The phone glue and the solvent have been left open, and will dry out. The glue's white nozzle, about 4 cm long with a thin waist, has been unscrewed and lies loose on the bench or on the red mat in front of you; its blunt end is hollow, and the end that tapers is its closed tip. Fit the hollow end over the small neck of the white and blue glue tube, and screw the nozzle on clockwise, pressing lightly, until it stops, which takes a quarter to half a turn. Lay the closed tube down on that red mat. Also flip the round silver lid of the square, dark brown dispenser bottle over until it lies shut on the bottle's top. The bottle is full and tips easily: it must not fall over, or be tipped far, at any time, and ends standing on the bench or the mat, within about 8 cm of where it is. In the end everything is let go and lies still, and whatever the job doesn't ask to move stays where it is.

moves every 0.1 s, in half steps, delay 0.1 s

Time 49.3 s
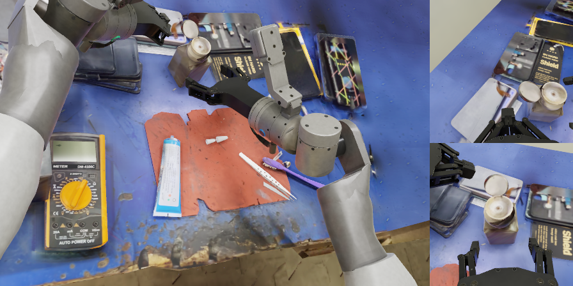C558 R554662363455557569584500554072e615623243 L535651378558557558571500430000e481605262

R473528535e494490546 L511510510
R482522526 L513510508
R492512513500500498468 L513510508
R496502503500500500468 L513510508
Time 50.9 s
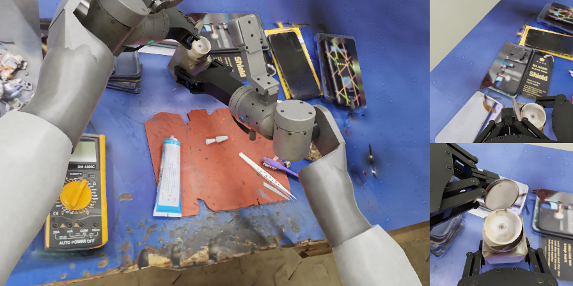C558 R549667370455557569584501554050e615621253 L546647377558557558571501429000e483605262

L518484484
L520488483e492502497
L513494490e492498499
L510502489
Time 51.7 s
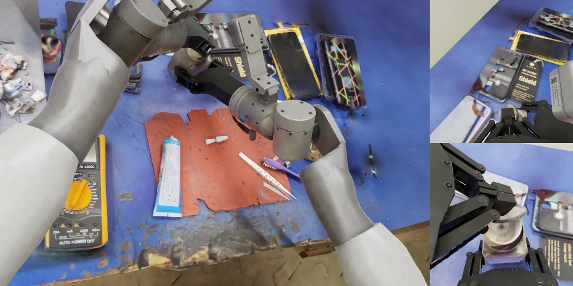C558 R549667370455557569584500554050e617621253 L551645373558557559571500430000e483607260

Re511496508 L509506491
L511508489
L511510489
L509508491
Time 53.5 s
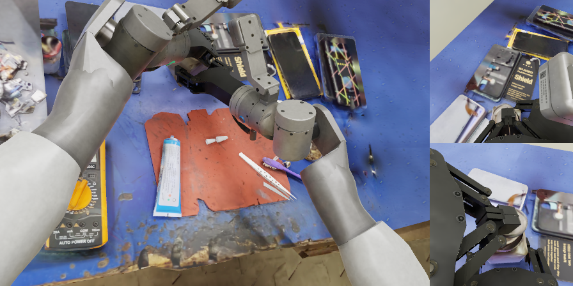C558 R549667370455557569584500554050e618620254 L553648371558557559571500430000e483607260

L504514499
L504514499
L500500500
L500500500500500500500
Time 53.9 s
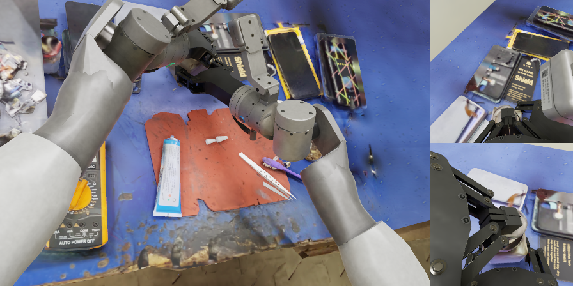C558 R549667370455557569584500554050e618620254 L554648371558556559571500430000e483607260

hold
hold
L498486498
L495472495
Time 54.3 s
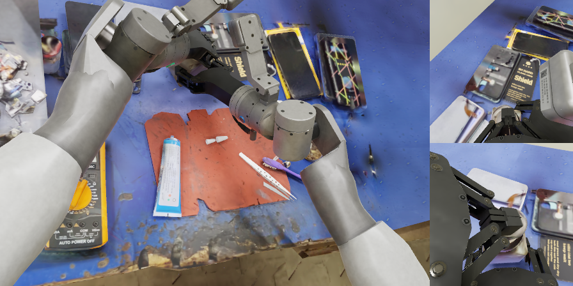C558 R549667370455557569584500554050e618620254 L554648371558556559571500430000e482608259

L482456483
L470450470
L479468477
L495488493
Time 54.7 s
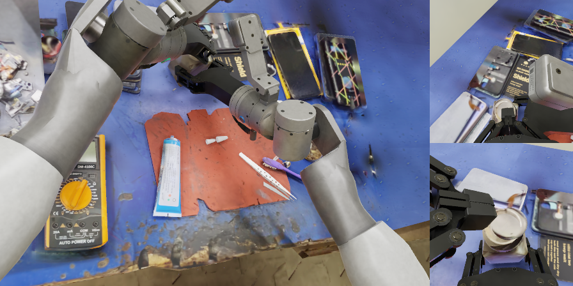C558 R549667370455557569584500554050e618620254 L549640367558556559571501430000e478608257

hold
hold
hold
R500500500500500500522 L497500492498496502514
R500502500500500500522 L494500485496492501511
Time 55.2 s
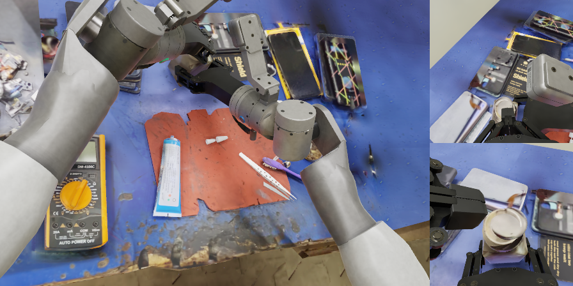C558 R549667370455557569584500554054e618620254 L549640366557557559572501431002e477609255

R500502500500500498517 L491496475494488503519
R502504498 L486498470493484505511
R513490480 L488496468494482503518
R525474461 L490498466492482503513
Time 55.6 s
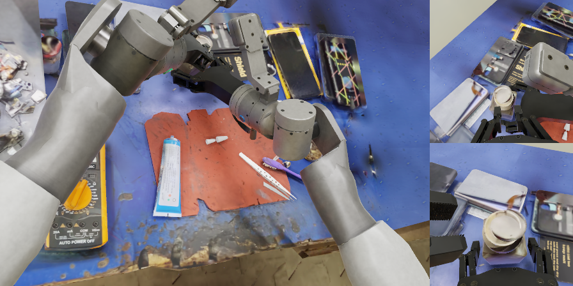C558 R549665369455557569584500555071e620620253 L546641361547562562580500439025e478612251

R537466450498496498500 L496494469494486503519
R539466447498494498500 L497494475496490501513
R539464451498494498500 L497496479496490501507
R534480458497482492500 L491498475494486503512
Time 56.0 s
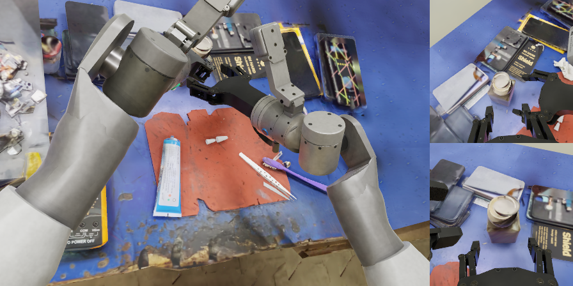C558 R556658359453558567582500557071e629620248 L543640356540566564585500447043e482616247

R530490470498470488500 L492496469492484503511e523516481
R529498482496466483500 L492498467492484503508e520514483
R524498489496466483500 L492500469492484503500
R523502491498468484500 L498506467492484503500
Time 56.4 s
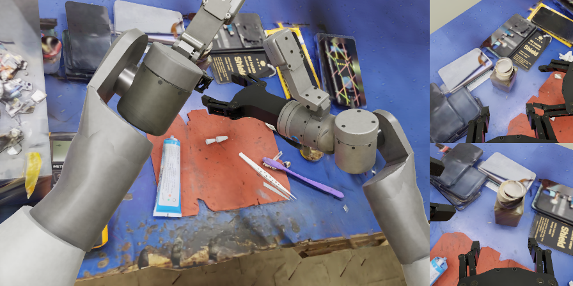C558 R560657353444564553566495575071e641614251 L542641349531571563591497458054e485618244

R525504491498468484500 L492512473493484507500
R523504491496466485488 L502518470491484505500
R525502493498468486488 L506526469490484503500
R525502493498468484478 L512528467490486501500
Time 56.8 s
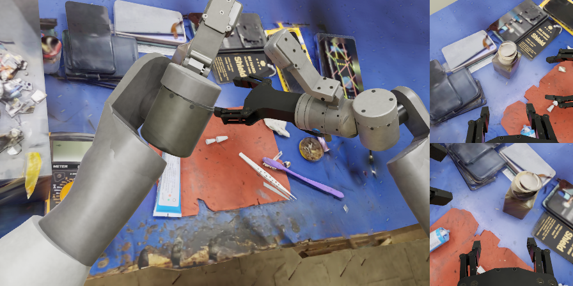C558 R564657350440571537545492589061e649606260 L540644343519576562595500470054e487620242

R523504491496468483485 L512530469490484501500
R525502495498468484478 L512532469488484500500
R525502495498468486485 L514536468488484500500e528508486
R523502493496468485477 L510536469488484500500e520506488
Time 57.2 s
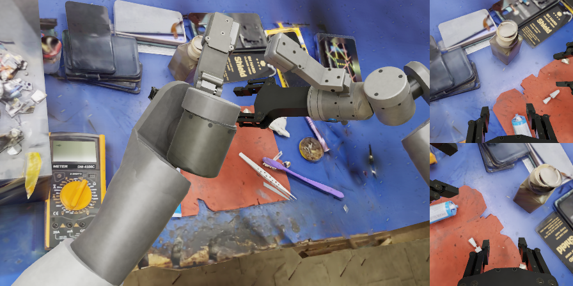C558 R567658347440577522524491597039e652599267 L541650338512581558598499481054e494622238

R525502493496468483485 L510534469490484503500
R523502493498468486491 L512534469490484501500
R523502495498468486500 L514534468488484500500e515502494
R516502498497482490500 L509522481492490501500e491498509
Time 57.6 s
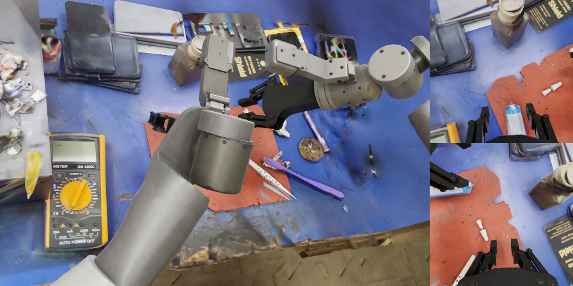C558 R572659344446584504496493600021e651593275 L543658331504586551600498495054e499623235

R508498499499486494500 L504516488496494501500
R509502493497482494500 L500518486496492501500
R511502495497482492500e495472526 L504520482494490501500
R506502499499486494500e499470524 L508514487494492501500e519502494
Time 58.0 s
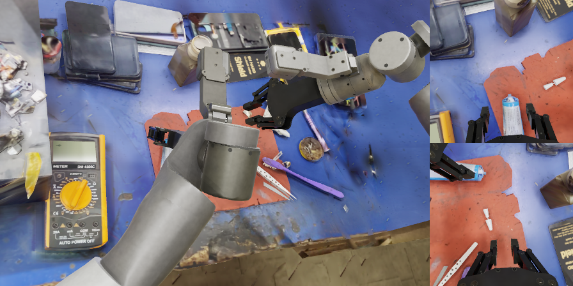C558 R573658343449586497485495599021e649591279 L543660329501587549600499499054e500623235

R514500500501486492500 L508512489496496499500e521502491
R517502496499484492500 L506512489496496499500e520502488
R515502496497482492500 L501512490496494501500
R508502497499484494500e491474523 L505508493
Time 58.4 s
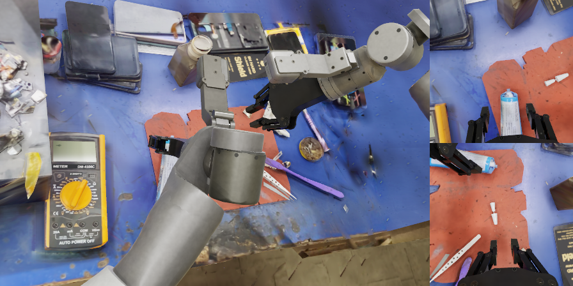C558 R576659342455589489472498596021e648586283 L544663326498589546600501504054e504624233

R506500497499486494500e495470524 L505506495
R516502498499484490500
R510500501499490494500
hold
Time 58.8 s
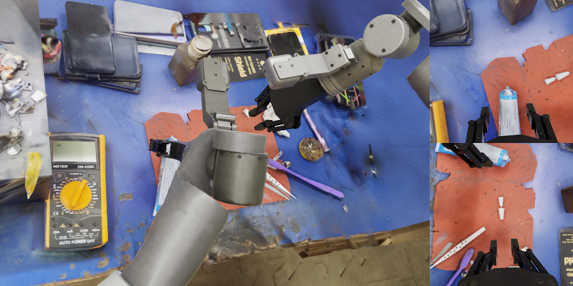C558 R577659341460590484463500593021e647582286 L545664326498589546600500504054e507624232

hold
hold
hold
L502512500500502500500
L504524503500504500500
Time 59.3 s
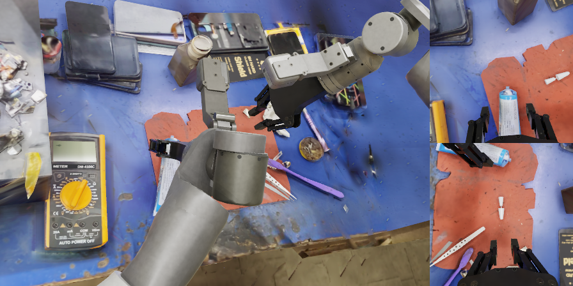C558 R577659341460590484463500593021e646582287 L545664326498589546600500504054e506624232

L500532502500506500500e455498518
Re507478507 L499532504500506502500e451496522
Re507474509 L493524505501504504500
R510500503 L498516502
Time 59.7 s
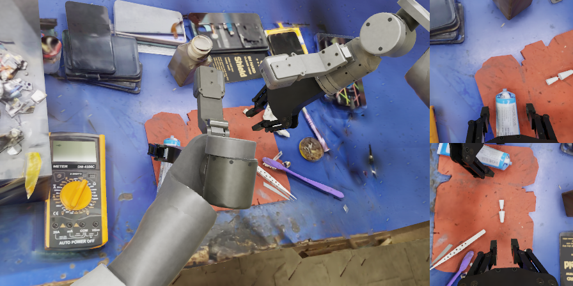C558 R576659341460590484462500593021e646581288 L546670326500589545600499501054e500624235

L496510499
L496508499e478496513
Re505480507 L498504502500500500460e478496513
Re505480507 L492500503501502504460
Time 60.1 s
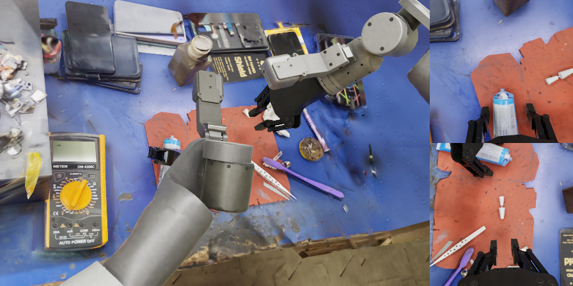C558 R577659341460590484463500593021e647579288 L546672326501589546600499501049e498623236

L498500502500500502460
L498500500500500502470
L498500500500500500470
L498500500500500500470
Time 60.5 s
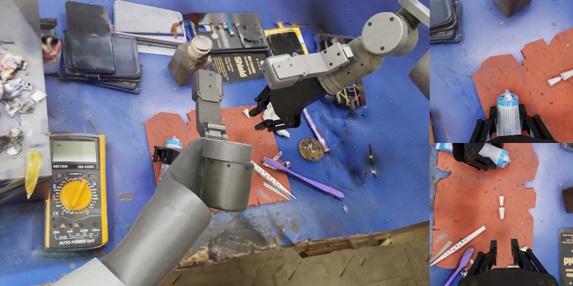C558 R577659341461591484463500593021e647577289 L546672326500589546600500501032e496623236

L494474499504506501490
L492448499510514499490
L492430501514518498490
L490426501514520498490
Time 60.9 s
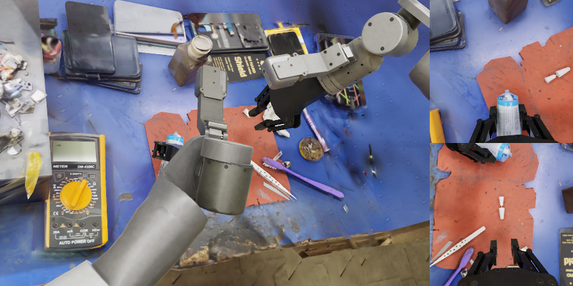C558 R577659341461591484463500593021e647576289 L544664326504586550600500492032e491622236

Re503478506 L492430501513518496490e442488510
Re503476508 L486436500515522494490e416478513
R506500503 L477436503519528494490
L474444499519532492490
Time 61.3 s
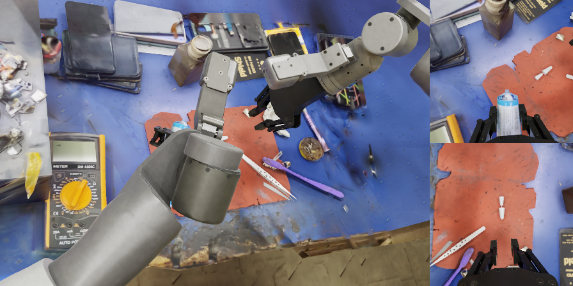C558 R577659342461591484462500593021e647575290 L542651326517581557597497476032e477619236

L474448499517530492490
L470452498517530494490e385432503
Re501478506 L474450499517530492490e385420501
Re501476508 L468452500519530494490
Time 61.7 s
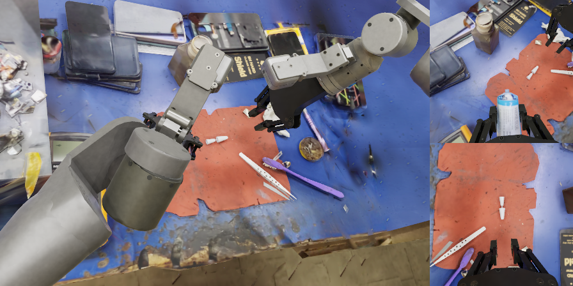C558 R576659341460590484463500593021e647574290 L537641325535572560589495454032e457608235

R506500503 L472452498517532492490
L472454496517530492490
L470454498517530492490
R494506497503502494500 L473456494517530492490
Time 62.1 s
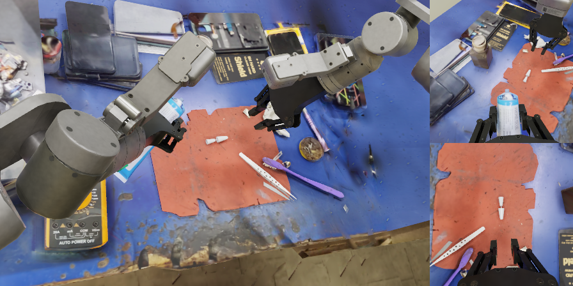C558 R577659341461591484462500593021e647572291 L533632324554561558575496434032e441594231

R486508496506502487500 L470456498517528494490
R477512489509500479500e482478518 L470458498515528494490
R468514486509500475500e471478522 L470456500515530492490
R470514486509498475500 L472460500515526494490
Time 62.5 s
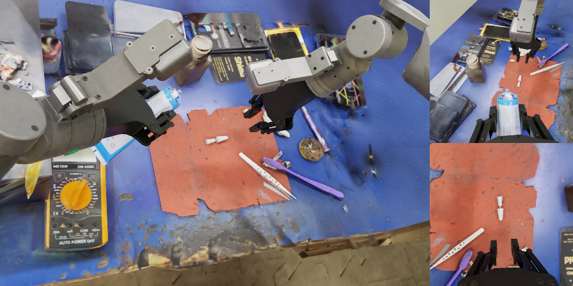C558 R575662340474596490465500594021e644570293 L528623323570551550558500419032e434584226

R473512488509498481500 L474468501513520496490
R479510489506498485500 L482472500511518495490
R487506492503498490500 L487484504506510497490
R487506494503500490500 L491488505504506499490
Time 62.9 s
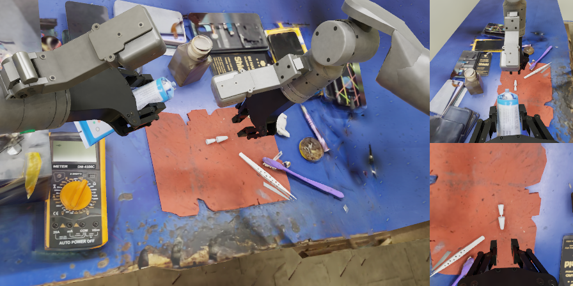C558 R571664339484599494465500594021e640569296 L525618322577545545548504412032e432580225

R489508494504500486500 L494486501504506499490
R483508492504498488500 L492486501504506499490
R487506492504498488500 L494488501504506499490
R491506495503500490500e478484511 L496490501504504499490
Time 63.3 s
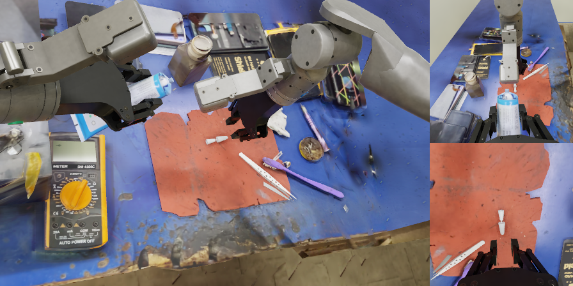C558 R569665338493600497466500594021e635569298 L524616322580543542544506410032e432579225

R489506494503498492500e476482513 L498494502
R492506497505498491500
R493504495503500490500
R495502495
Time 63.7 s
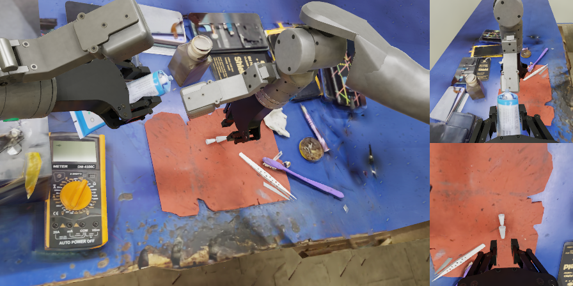C558 R567666337499600500466500594021e631567300 L523615322580543542543507410032e432579225

hold
hold
hold
hold
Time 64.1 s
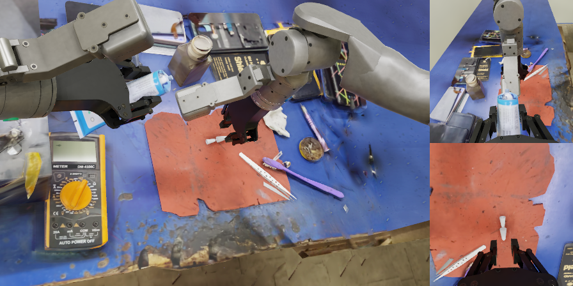C558 R567666337500600500466500594021e630567300 L523615322580542542543507410032e432579225

hold
hold
hold
R500506500
R500512500
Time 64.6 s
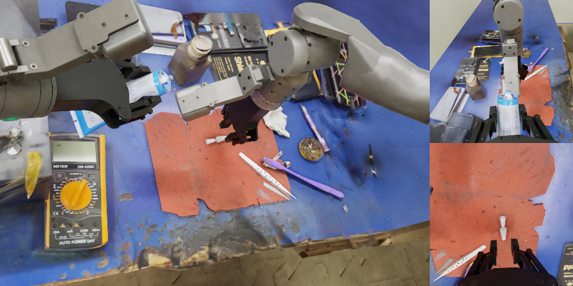C558 R567666337500600500466500594021e630567300 L523615322580542542543507410032e432579225

R500512498
R501512496
R500514498
R500512498
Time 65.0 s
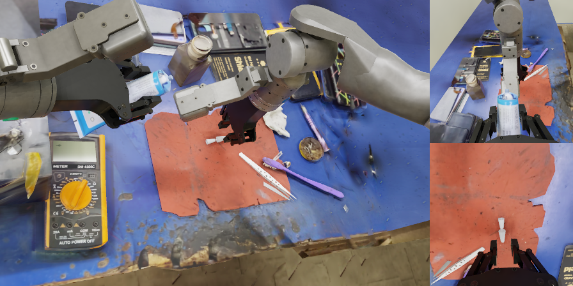C558 R567668337500600500466500594021e629568300 L523615322580542542543507410032e432579225

R501512496500498500500
R500514498
R503512496
R502512498
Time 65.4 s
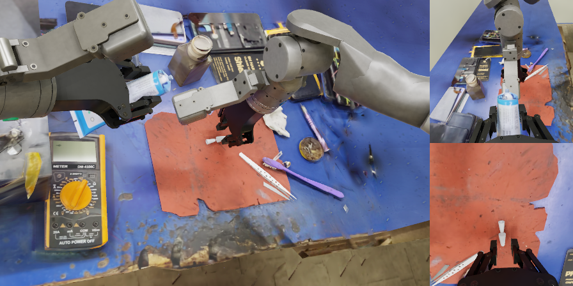C558 R567670337499600500466500594021e629569300 L523615322580542542543507410032e432579225

R500514498
R500516498
R501516496
R503516496
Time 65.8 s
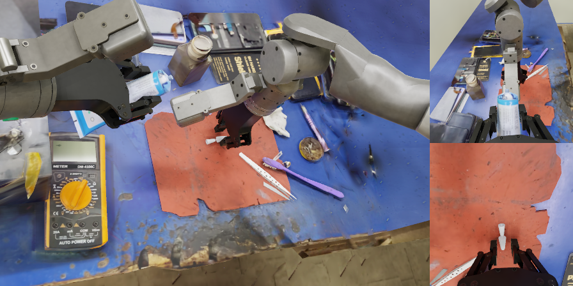C558 R567673337499600500466500594021e628570300 L523615322580542542543507410032e432579225

R503516496
R500516498
R500516498
R500500500
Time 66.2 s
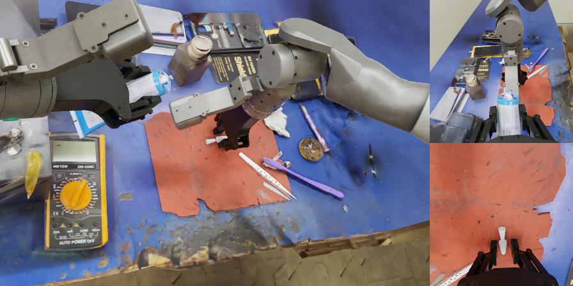C558 R567674337499600500466500594018e627571300 L523615322580542542543507410032e432579225

R500500500
R500500500
hold
R500500498500500500481
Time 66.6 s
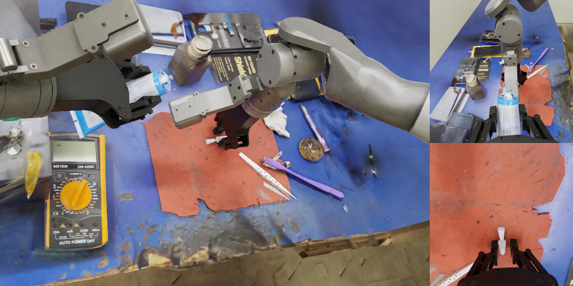C558 R567674337499600500466500594018e627571300 L523615322580542542543507410032e432579225

R500500498500500500481
R500500498500500500490
R502500500500500500490
R502500500500500500490
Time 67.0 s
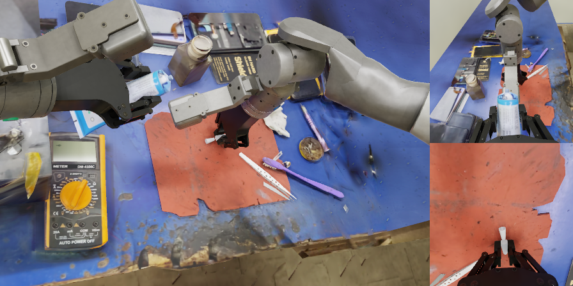C558 R567674337499600500466500594010e629570299 L523615322580542542543507410032e432579225

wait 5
R508474503499500508490
R515446506496498516490
R515414512508496517490
R507398509518492517490
R490408501529486510490
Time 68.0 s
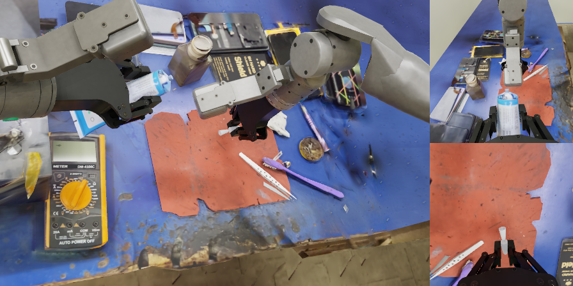C558 R569660338489599504462492592010e638565297 L523615322580542542543507410032e432579225

R482426502536486503490
R471436490536486501490
R475438491536486499490
R475438489536486499490
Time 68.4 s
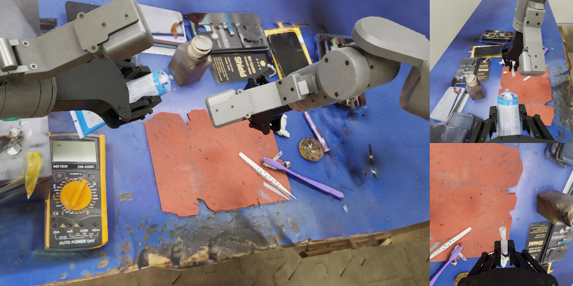C558 R566648339487596526455471585010e646559294 L523615322580542542543507410032e432579225

R475438491536486501490e513492494
R475440491536486501490e509494495
R474442486534488500490
R476440487534486499490
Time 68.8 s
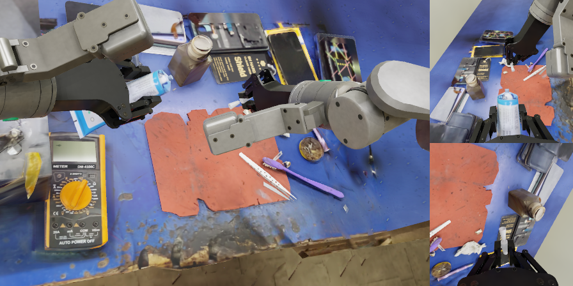C558 R561635338484585550448450569010e648557294 L523615322580542542543507410032e432579225

R473440488536486499490
R473440490536486499490
R471442488534486499490
R473440488536486499490e489506507
